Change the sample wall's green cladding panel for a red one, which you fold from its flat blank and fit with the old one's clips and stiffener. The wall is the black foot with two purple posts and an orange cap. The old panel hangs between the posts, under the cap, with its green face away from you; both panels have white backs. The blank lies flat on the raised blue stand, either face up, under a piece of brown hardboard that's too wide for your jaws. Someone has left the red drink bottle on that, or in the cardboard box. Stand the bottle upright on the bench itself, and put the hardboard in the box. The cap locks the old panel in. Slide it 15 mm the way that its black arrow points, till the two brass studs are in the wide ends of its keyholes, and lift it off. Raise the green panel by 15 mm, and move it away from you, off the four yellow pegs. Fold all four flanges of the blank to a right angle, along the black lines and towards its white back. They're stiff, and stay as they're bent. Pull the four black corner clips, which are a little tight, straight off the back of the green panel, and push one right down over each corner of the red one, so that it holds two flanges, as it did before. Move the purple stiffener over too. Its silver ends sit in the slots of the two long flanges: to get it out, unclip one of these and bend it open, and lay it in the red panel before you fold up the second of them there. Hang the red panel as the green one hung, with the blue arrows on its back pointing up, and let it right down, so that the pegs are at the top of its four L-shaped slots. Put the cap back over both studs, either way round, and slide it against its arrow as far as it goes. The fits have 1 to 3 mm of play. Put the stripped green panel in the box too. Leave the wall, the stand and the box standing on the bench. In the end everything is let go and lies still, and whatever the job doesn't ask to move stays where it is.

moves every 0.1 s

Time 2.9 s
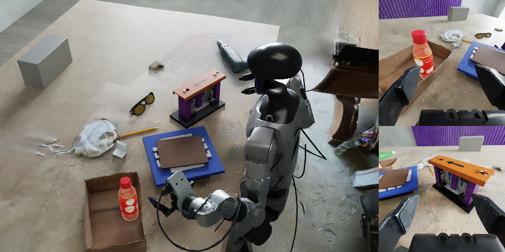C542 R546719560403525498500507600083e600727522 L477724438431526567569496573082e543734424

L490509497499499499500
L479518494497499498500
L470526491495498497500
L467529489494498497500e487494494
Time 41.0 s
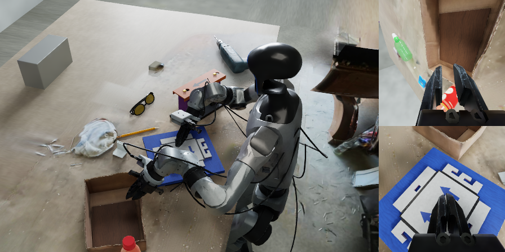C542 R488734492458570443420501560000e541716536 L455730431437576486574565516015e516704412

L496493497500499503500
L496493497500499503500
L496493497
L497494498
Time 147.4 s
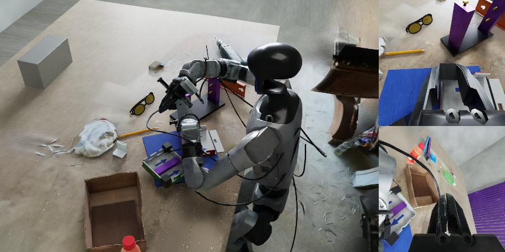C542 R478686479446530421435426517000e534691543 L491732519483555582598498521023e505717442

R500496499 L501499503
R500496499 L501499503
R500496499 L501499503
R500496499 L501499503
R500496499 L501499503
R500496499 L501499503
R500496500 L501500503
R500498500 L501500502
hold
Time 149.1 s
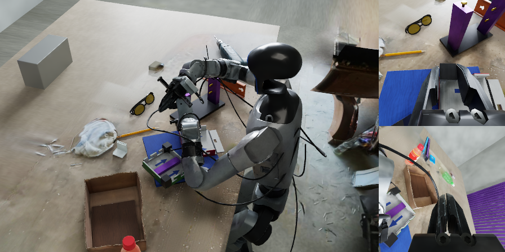C542 R478685479446528421435426517000e534691543 L491732520484555582598498521023e505717442

L491506503501498501490
L492510502
L496512501
L500510499
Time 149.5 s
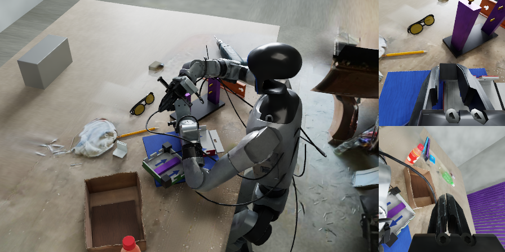C542 R478685479446528421435426517000e534691543 L489734521481553583597499522023e506718442

L500505499
L502506496
L504506495
L505506494
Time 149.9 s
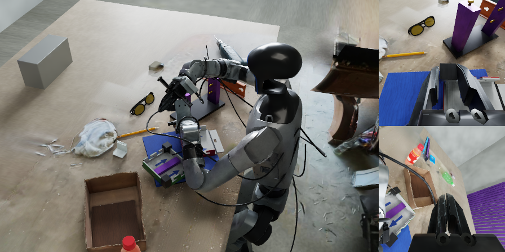C542 R478685479446528421435426517000e534691543 L489734521480552583597500523023e506718441

L507506494
L505506494
L504506495498501498490
L504509496498501498490
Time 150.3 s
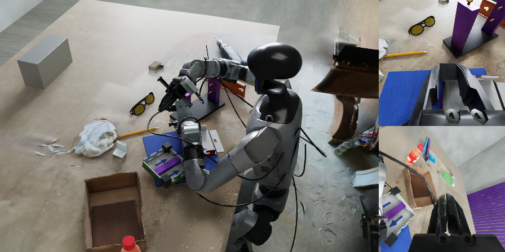C542 R478685479446528421435426517000e534691543 L489734520480553583597501523023e507719441

L503513496
L503513498
L501513499
L501515497498500499490
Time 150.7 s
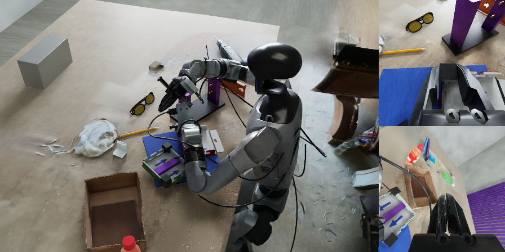C542 R478685479446528421435426517000e534691543 L490737520481553583597500522023e508720440

L502517495496500498490
L502517493495500498490
L502519492493500498490
L502516493494500498490
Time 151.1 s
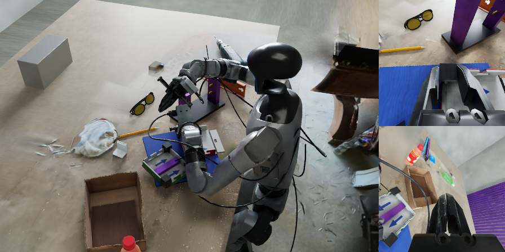C542 R478685479446528421435426517000e534691543 L490739520481553583598500522023e508720440

L502515493495500498490
L502515493495500497490
L502514493495499497490
L502514493495499498490
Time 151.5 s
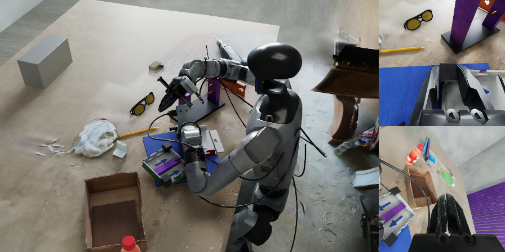C542 R478685479446528421435426517000e534691543 L490739520482553583598500522023e508720440

L503514493495499498490
L503514493495500498490
L503514493495500497490
L501509496496500498490
L499503498498500499490
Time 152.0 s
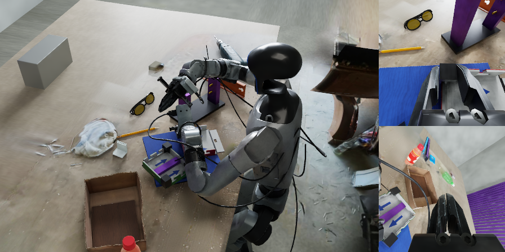C542 R478685479446528421435426517000e534691543 L490739520482553583598500521023e508720440

L500504498
L500504498
L500504498498500499514
L500505497498500499514
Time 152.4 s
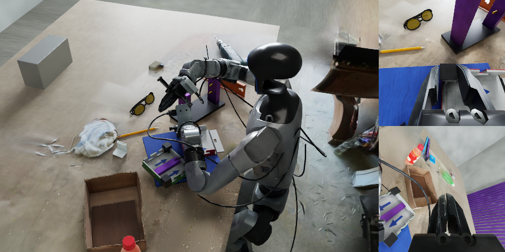C542 R478685479446528421435426517000e534691543 L490739520482554582598500522029e507720440

L500505497498500499511
L501504497
L502504497
L502504497
L502504498
L502492495
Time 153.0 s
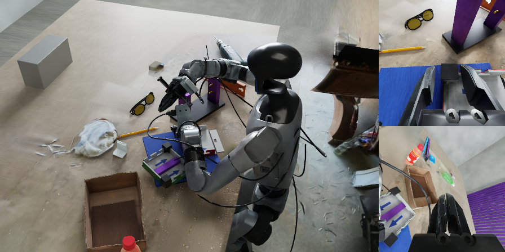C542 R478685479446528421435426517000e534691543 L489739520481554582598501522036e507719439

L502479492
L502471474502501498500
L501471458506501499500
R500491506508501495500 L499476445506498498500
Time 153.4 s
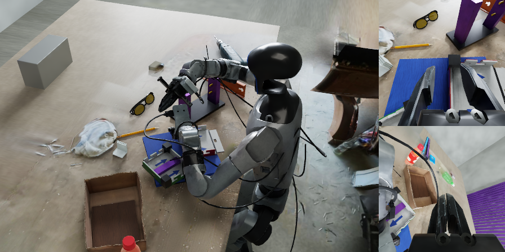C542 R478684479446529421435426516000e534689543 L488732509480554581597500524036e508716431

R500483512516502490500 L500474445507496499500
R496488518518504483500 L496478444506490499505
R493502521516505478500 L492482442505486499505e536492456
R492522518511505477500 L491490446503485499500e538496466
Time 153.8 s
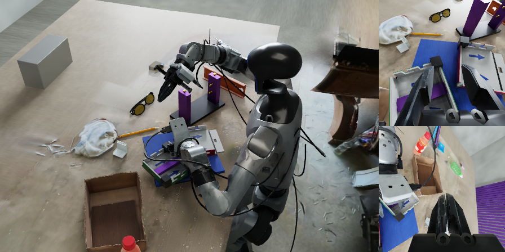C542 R477679483451552430425434504000e532678540 L486728488471552580593495537040e519712414

R492534513506505479500 L487494447501484501500
R495551505502504484500 L485499452499484502500
R498560498500504488500 L485502456499485503500
R502565492500503494500 L486503464499487503500
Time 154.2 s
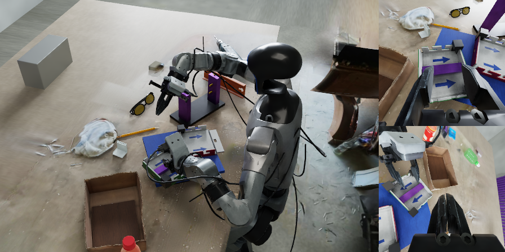C542 R475696484458562434414450507000e531683538 L482730471457553573584494554040e531712407

R504563488502503498500 L490506469498490502500
R506557486503502502500e502539499 L491506474498492502500
R507553486503503504500e503538497 L492509476498492502500
R507547487504503507500 L493510479498493501500
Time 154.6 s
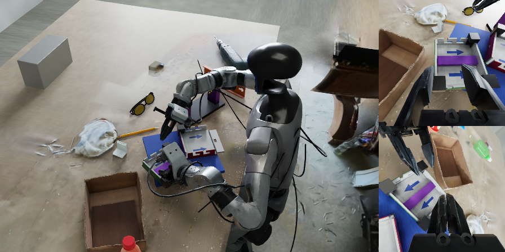C542 R477717479456563436414449510000e532696538 L479732463448553568578497562040e537713405

R506542488504503508500 L494509482498494501500
R506540488504502507500 L497507488498496500500
R506537488504502506500 L499504493
R504529493503501504500 L501503496
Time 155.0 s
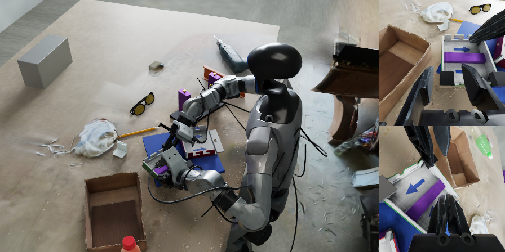C542 R479730475449561440419443511000e533704537 L478734460445552565576498565040e539714405

R503524496503500503500 L501503496
R502520499 L501503496
R503520499502499500500 L501503497
R504519500503500498500 L501503497
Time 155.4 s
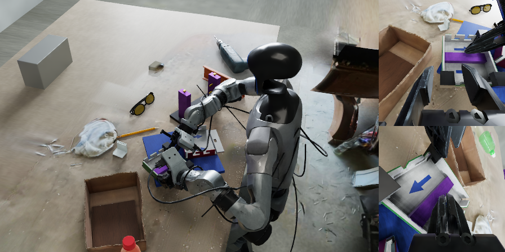C542 R479737475448562441420441510000e534707536 L477734460445552565576498565040e539714405

R505518501504499497500 L502503497
R505512501503499497500 L502503497
R504508501 L502503497
R504507501 L502503497
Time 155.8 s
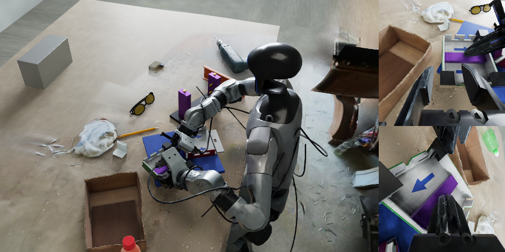C542 R479738475448563442419442509000e534707535 L477734460445552565576498565040e539714405

R504507501 L502503497
R504507501 L502503497
R504507501 L501502498
R504507501 L501501498
R503506501 L501501498
R503506501 L501501498
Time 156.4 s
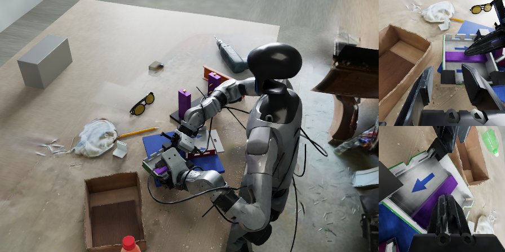C542 R479738475448563442419442508000e534707535 L477734459445553565575498566040e539714405

R503506501 L501502499
R503506501 L502502499
R503506501 L501502499
R503506501 L502502499
R503506501 L501502499
R503506501 L501501499
R503506501
R503506501
R503506501 L502507499499501500500
R503506501 L503514499498501501500
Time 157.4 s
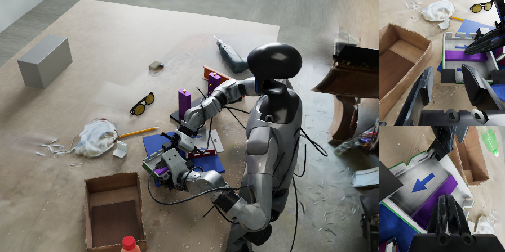C542 R479738475448563442419442508000e534707535 L478735459445553564575498566040e540714405

R503506501 L502517499498500501494
R503506501 L501516500498500500494
R503506501 L501511500
R503506501 L501507500
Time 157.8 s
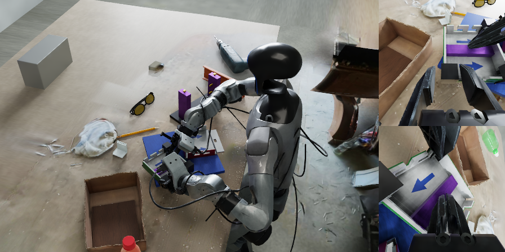C542 R479738475448563442419442508000e534707535 L478739459444554563575500566035e541715405

R503506501 L501503501
R503506501 L502503500
R503506501 L502502500500500500466
R503506501 L501502500500500500466
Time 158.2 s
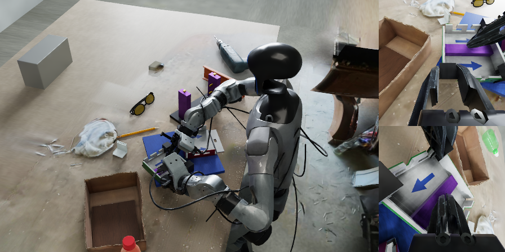C542 R479738475448563442419441508000e534707535 L478739459445554564576500565024e542715405

R503506501 L500502500500500500477
R503506501 L500502500500500500478
R503506501 L500501500500500500478
R503506501
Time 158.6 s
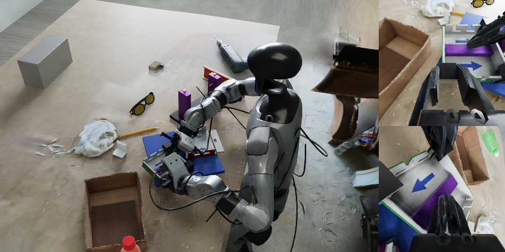C542 R479738475448563442419441508000e534707535 L478739459445553564576500565023e542715405

R503506501
R503506501 L500497499
R503506501 L501492499
R503506501 L500485499
R503506501 L500481500
R503506502 L500480501
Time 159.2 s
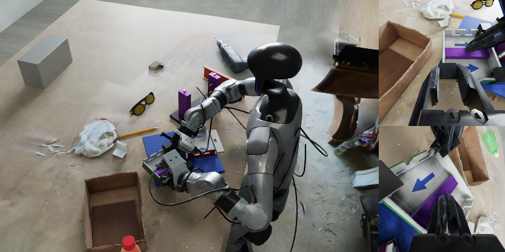C542 R480738475449563441419441508000e534707535 L478735459445554564576500566023e540713404

R503506501 L500481501
R503505501 L502489501
R503505501 L502495501
R503505501 L501498501
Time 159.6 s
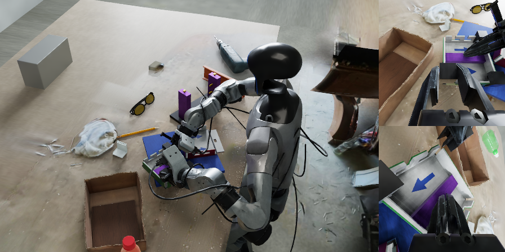C542 R480738475449563441419441508000e534707535 L478731458444553564575500566023e539712404

R503506501
R503506501
R503505501
R503505501
R503505501
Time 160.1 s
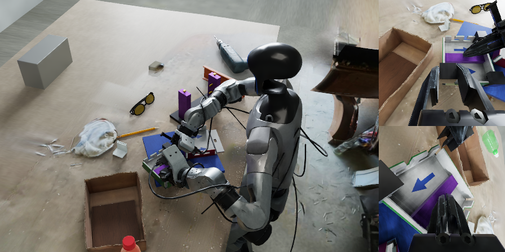C542 R480738475449563441419441508000e534707535 L478731459445554564576500565023e539712404

R503505501
R502494500500501499500
R501483500499501500500
R498471504497501501500
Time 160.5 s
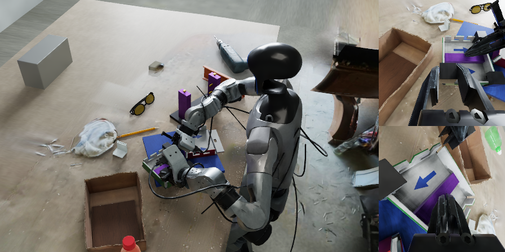C542 R480737476449565443418443508000e534706536 L478731459445554564576500565023e539712404

R494461506494502503500
R491462520491504503500
R490468533490506502500
R491475539489506503500 L504495512500506501490
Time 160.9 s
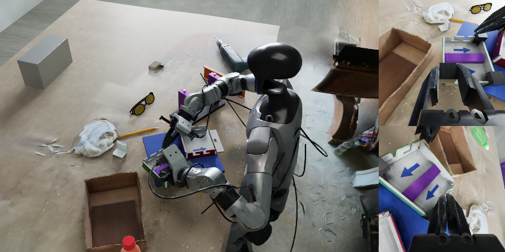C542 R477728486444561443420443518000e537704542 L478731459445553564576501565023e538712404

R493481539490506504500 L507489524501511501490
R495486530492505505500 L514487540503519500490
R496489525494504505500 L520490549504523497490
R497491516495502504500 L525498551503523496490
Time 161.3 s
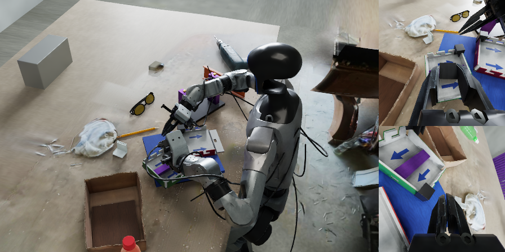C542 R476727498439555443422443527000e544704548 L482724473459550576588502547023e530710406

R497493515496502504500 L529507548502521495490
R498494511497502504500e508506503 L528516538500516495490
R499495510497502503500 L526516531499512497490
R497493507498501504500 L522516523497509498490
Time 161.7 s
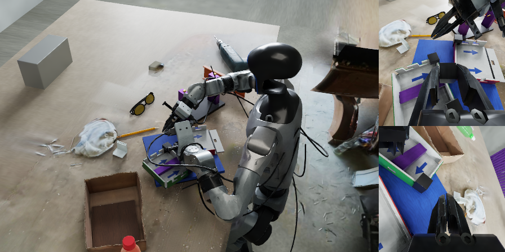C542 R476727502437553443424444531000e547706549 L490727487476550583596498529023e523711410

R497491502499500504500 L519515519497508500490
R497493501499500503500 L516515514496506499490
R498494500 L513513512497505500490
R498494500 L508508507498503500490
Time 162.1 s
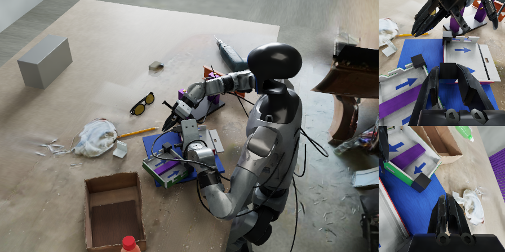C542 R476727503437553443424443531000e547706549 L496731491482553583598499522023e520713413

R498494500 L504505503
R498494500 L501502501
R498495500
R499496500 L501501501
R499496500 L501501501
R499495500 L501501501
R499495500 L501502501
R499495500 L501502501
R499496499
R499496499
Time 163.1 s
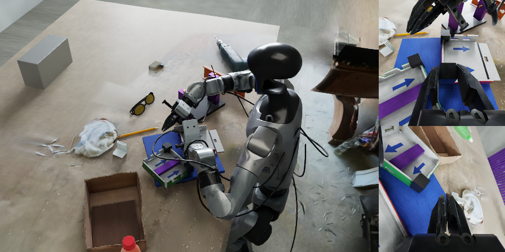C542 R476726503436552443425443532000e547706549 L496732492482553583598499521023e520714414

R499496499
R499496499
R499496499
R499496499
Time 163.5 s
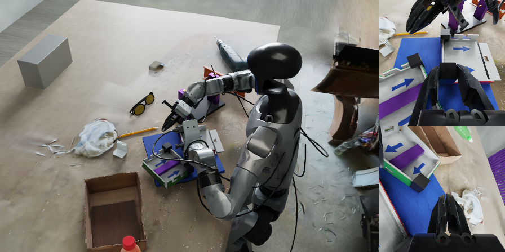C542 R476726503436552443425442532000e547706549 L496732492482553583598499521023e520714414

R499497499
R499497499
R499498499
R500498500
R500498499
R499498500
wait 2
L498503499
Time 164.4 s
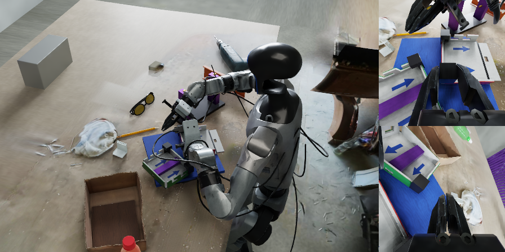C542 R476726503436551442425442532000e547706549 L496732492482553583598499521023e520714414

L496505498499500502490
L496508498
L497509499
L498506500
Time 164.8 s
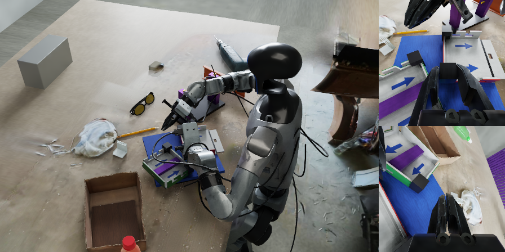C542 R476726503436551443425442532000e547706549 L495734491481553583598501521023e521715413

L499502500
L500501501
L501501503
L502501504
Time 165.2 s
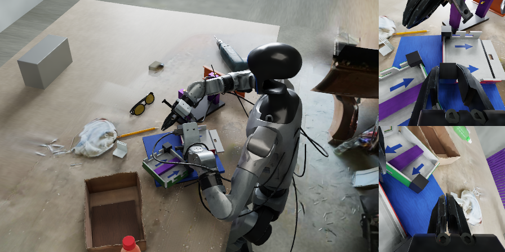C542 R476726503436551443425442532000e547706549 L496735492481553583598501521023e521715414

L503501504
L503501503
L503500502
L503503501
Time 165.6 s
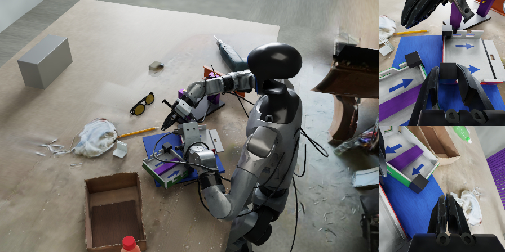C542 R476726503436551442425442532000e547706549 L496735493481553582598502522023e521716414

L503506502
L502509502
L501510501e503499497
L500512498498500499490e502497497
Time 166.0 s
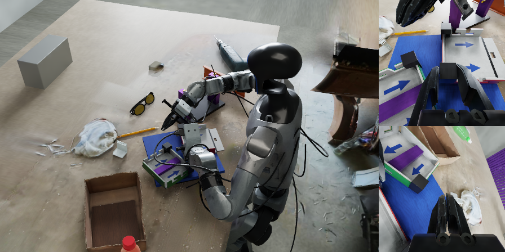C542 R476726503436551443425442532000e547706549 L496737494481552583598502521023e522717414

L501515496496500498490
L501516495495500498490
L502516494495500498490
L501513494495500498490
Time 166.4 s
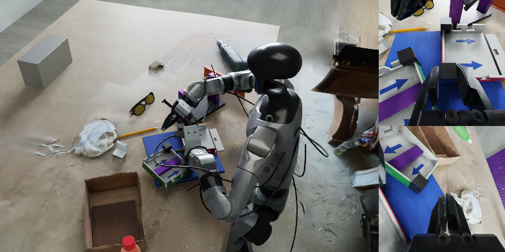C542 R476726503436551442425442532000e547706549 L496739494481553583598502521023e522716414

L501512494495500498490
L502512494495499497490
L502511494495499497490
L502511494495499497490
L502511494496499497490
L501511494496499498490
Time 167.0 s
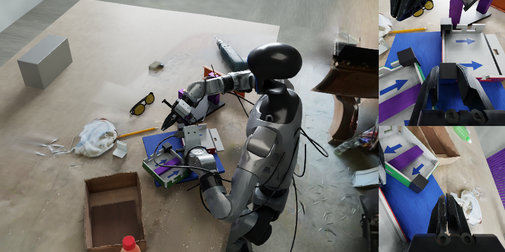C542 R476726503436551442425442532000e547706549 L496739494481553583598502521023e522716414

L502510494496499498490
L502511494495500498490
L502511494495500497490
L501507497497500498490
L499503500500499499490
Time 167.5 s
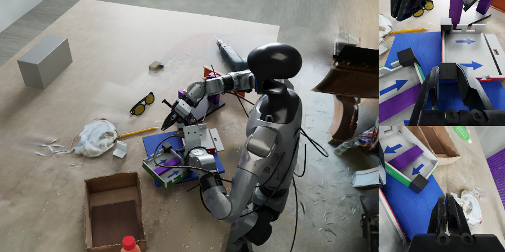C542 R476726503436551442425442532000e547706549 L496739494481552583598502521023e522716414

L500504499
L500505498
L500505497498500498514
L500505497497500498513
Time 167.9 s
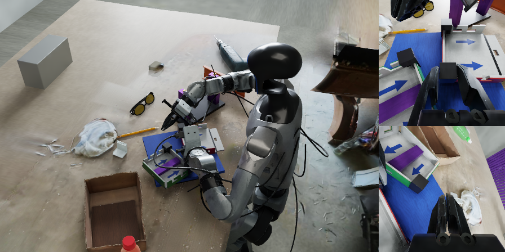C542 R476726503436551442425442532000e547706549 L496740494481552583598501521029e522717414

L500505497497500499511
L501503498
L501502499
L501502499
L501502499
L500490498499500499500
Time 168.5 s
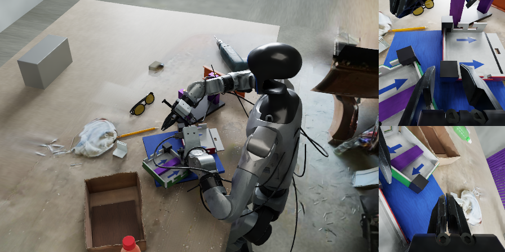C542 R476726503436551442425442532000e547706549 L496740494481553583598501521035e522716414

L499478497498499498500
L492472492497497497500
L487476488495496494500
R501501499 L481484481493493492500
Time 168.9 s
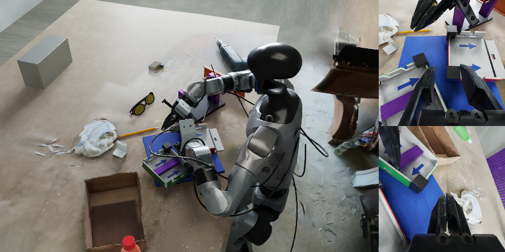C542 R476726503436551442425442532000e547706549 L492732491480557580597500524035e517711415

R502501499501499500500 L477487478492491492500
R504503496502499500500 L473490469490487491490
R506505494503498500500 L469490462488484490490
R509508490504498499500 L470497452486481490491
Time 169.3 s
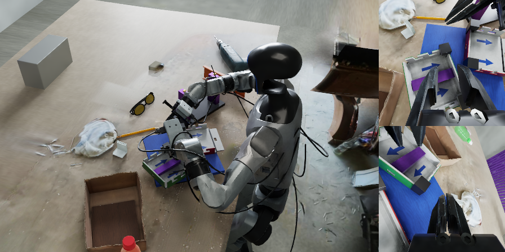C542 R477726501437551442425441530000e547706549 L483729480475569567592495539026e514703413

R511509486504499498500 L473502448485479490500
R513506472500502493500 L483509451486481491500
R513503461497504489500 L491511458488484492500e509479490
R510501456492508485500 L500515468490488494500e510482490
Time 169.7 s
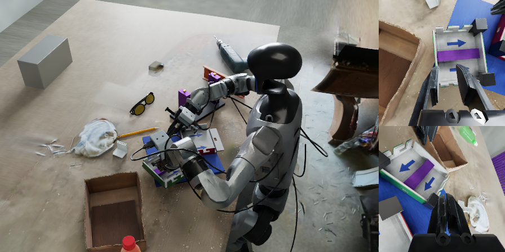C542 R480726490439554442422447532000e543708545 L477732463469583547581496559023e516696411

R508503457490511483500 L503515476491491496500
R503508466491511486500 L505513485494494496500
R500510474493509490500 L505510487495496497500
R497517485497507494500 L503505492497497499500
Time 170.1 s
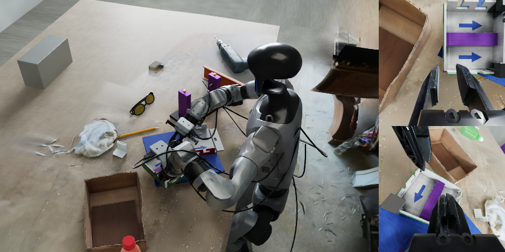C542 R481727477441556442419462545000e536711535 L479738456470588538576498565023e518693409

R497521488498505496500 L501500496
R498525493500503498500 L499496501
R499525495 L498496500
R501523498 L498496500e501492499
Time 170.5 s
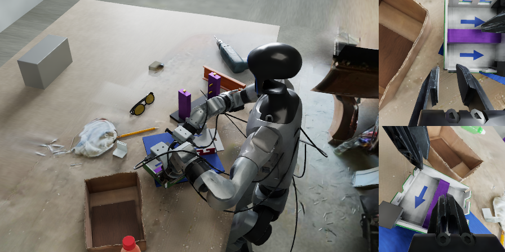C542 R479734475440557444421465549000e537715531 L479738456470588537576499565023e518693408

R502522499 L499496500e501492499
R504520500502499498500 L499497500
R505519501504499497500 L500497502
R505514501503499497500 L499497500
